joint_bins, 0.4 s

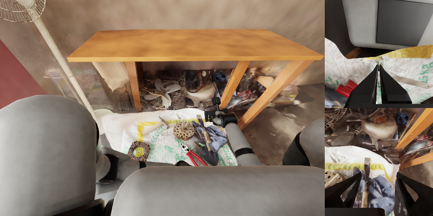R joints 5 14 1 -98 1 41 -1, 598 -277 151, 75 -11 -66, 1 -98 18, 89. L joints -15 16 -86 -84 -79 -2 -65, 226 -81 14, 0 -1 -100, -9 100 -1, 4. Torso joints 360. Base. Camera 62 60 761, 70 -1 -72, -1 -100 0

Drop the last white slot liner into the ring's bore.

128 128 128 128 128 128 128 252 120 140 127 100 135 133 121 0 128 128 128 128
